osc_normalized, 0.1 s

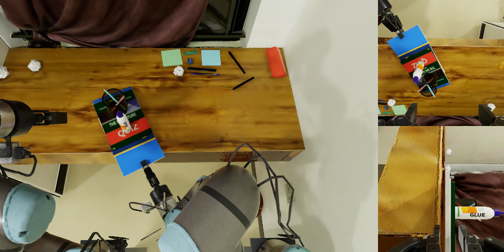R 356 175 7, 86 51 -2, 1 2 100, 31. L 363 369 419, 47 -1 -88, 1 100 -1, 88. Camera 64 18 1011, 42 -2 -91, -1 -100 2

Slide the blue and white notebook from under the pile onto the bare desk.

[0.003, 0.001, -0.002, 0.000, 0.000, 0.000, 0.99, 0.000, 0.000, 0.000, 0.000, 0.000, 0.000, -1.00]
